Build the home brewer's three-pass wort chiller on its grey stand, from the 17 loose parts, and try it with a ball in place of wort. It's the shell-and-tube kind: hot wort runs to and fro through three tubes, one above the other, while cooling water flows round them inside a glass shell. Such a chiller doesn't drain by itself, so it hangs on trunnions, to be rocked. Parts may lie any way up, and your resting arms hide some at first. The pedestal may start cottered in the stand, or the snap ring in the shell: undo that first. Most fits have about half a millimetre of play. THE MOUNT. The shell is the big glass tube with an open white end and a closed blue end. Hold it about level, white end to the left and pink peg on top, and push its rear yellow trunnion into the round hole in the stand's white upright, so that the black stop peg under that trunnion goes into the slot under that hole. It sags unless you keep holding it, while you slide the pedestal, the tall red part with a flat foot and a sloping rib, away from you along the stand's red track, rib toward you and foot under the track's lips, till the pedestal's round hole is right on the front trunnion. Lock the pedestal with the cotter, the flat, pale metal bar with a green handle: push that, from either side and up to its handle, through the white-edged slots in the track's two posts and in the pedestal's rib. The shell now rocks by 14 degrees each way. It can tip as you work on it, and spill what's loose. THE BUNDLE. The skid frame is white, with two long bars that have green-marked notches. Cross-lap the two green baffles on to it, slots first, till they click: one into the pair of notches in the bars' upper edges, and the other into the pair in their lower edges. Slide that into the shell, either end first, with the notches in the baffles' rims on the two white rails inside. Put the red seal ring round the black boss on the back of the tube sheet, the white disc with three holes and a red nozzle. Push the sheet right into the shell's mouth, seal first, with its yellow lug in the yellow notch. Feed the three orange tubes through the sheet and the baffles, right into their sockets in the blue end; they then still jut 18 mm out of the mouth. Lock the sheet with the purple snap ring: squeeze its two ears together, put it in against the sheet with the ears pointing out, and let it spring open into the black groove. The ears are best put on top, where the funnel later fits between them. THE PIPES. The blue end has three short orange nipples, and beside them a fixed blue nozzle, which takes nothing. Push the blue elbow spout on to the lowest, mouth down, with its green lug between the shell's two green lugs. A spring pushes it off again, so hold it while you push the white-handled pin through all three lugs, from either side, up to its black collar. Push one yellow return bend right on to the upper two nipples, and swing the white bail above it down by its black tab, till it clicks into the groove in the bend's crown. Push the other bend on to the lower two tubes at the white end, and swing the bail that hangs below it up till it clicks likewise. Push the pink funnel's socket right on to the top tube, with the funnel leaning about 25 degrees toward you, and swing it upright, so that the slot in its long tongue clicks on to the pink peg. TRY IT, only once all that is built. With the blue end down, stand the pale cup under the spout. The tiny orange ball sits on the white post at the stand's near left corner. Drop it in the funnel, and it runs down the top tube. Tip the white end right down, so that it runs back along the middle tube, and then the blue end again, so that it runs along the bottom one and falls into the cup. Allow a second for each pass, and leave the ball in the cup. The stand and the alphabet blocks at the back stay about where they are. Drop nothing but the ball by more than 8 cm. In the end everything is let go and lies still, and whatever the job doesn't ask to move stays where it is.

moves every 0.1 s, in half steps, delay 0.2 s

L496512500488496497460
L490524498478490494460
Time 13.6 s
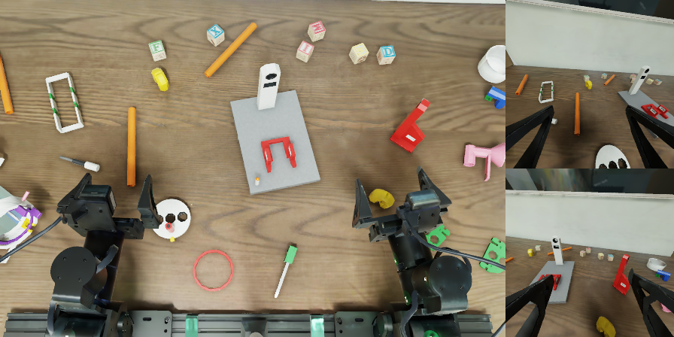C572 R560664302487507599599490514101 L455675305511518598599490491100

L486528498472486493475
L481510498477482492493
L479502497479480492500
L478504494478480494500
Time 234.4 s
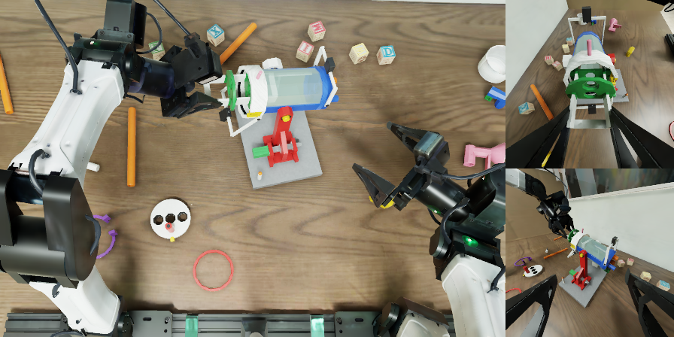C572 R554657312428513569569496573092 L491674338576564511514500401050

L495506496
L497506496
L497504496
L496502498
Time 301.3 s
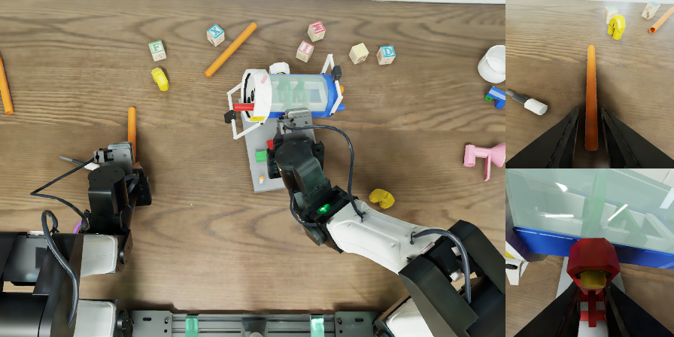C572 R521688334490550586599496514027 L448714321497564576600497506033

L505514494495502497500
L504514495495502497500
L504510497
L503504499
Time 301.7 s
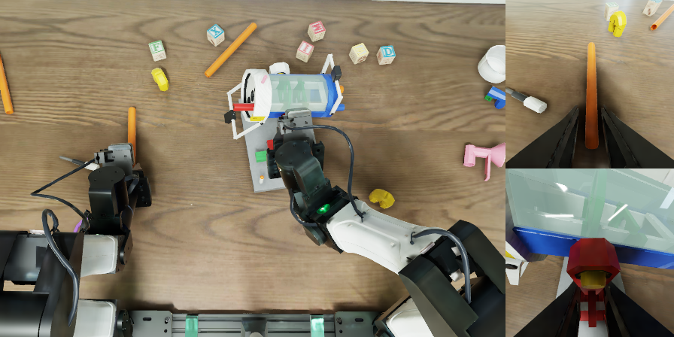C572 R521688334490550586599496514027 L448716320497566575600498506033

hold
hold
L502500501498502499467
L502500501500502500467
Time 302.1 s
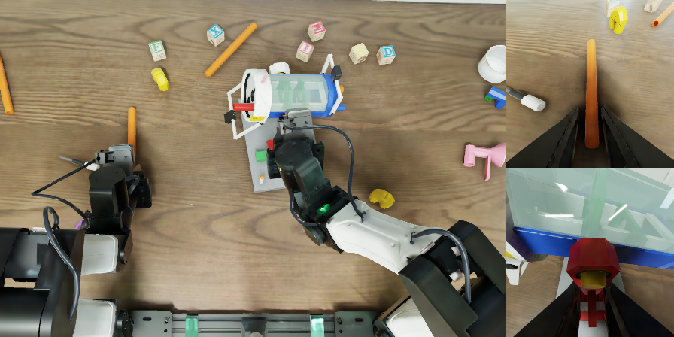C572 R521688334490550586599496514027 L448716320497566575600497506033

L499498502500500500485
L499500502500500500485
L499498502500500500485
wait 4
L499480502
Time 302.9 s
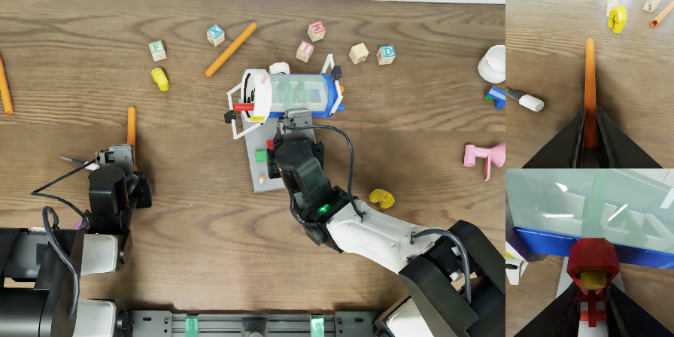C572 R521688334490550586599496514027 L448716320498567575600497506015

L500458504504500500490
L507434519501512507490
L514412540498526514490
L530398567490558526490
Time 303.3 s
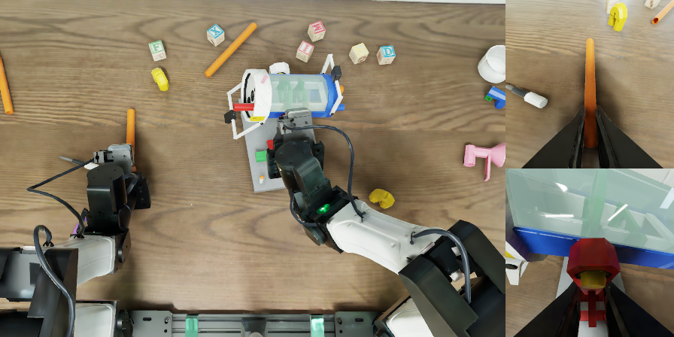C572 R521688334490550586599496514027 L448714318498571570600498505015

L542394584485584537490
L553378580488604539490
L558370570494618537490
L556374551501626527490
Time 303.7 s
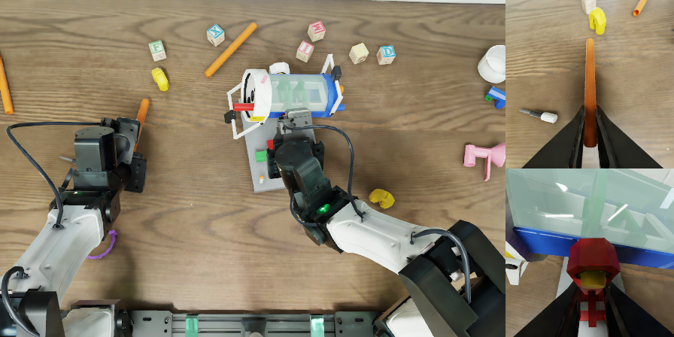C572 R521688334490550586599496514027 L451700323508584554596509472015

L555382542507632519490
L554400535514634507490
L555412533523636493490
L566430534530622483490
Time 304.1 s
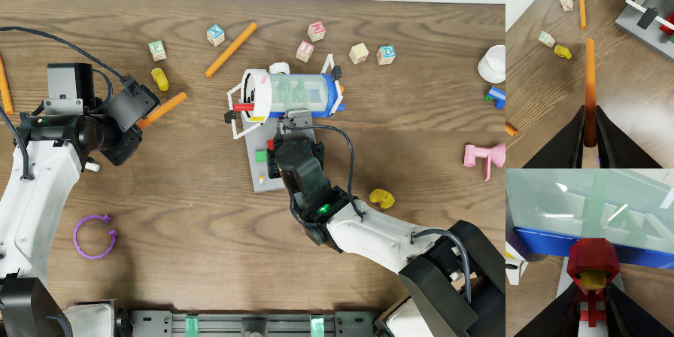C572 R521688334490550586599496514027 L454682325528590533561510422015

L579442533535608477490
L576466532533570482490
L563486535528538487490
L548494525518520491490
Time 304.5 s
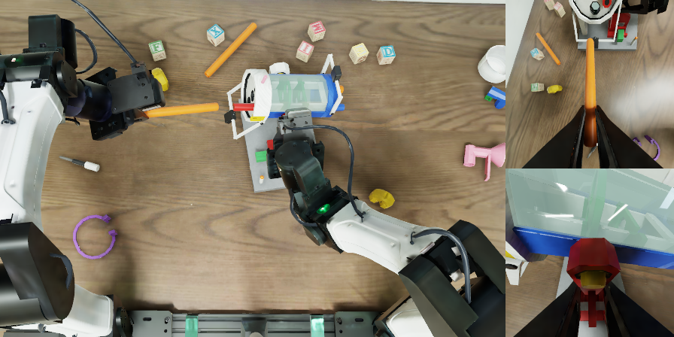C572 R521688334490550586599496514027 L459675329548585520516514402015

L532500513508510493490
L521502508503506493490
L519502507503506495490
L519504507503506495490
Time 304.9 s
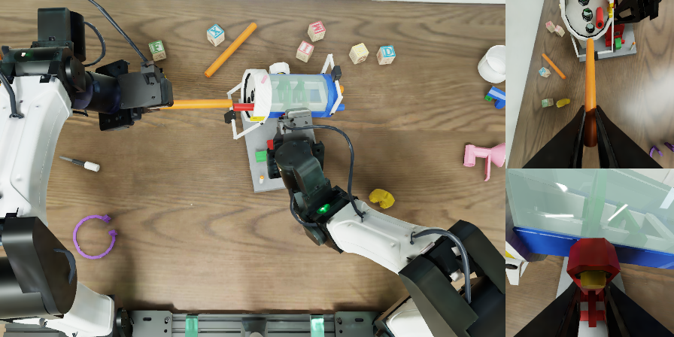C572 R521688334490550586599496514027 L462674332551583522510520403015

L519504507503506495490
L517504506503504495490
L510504502
L505504498
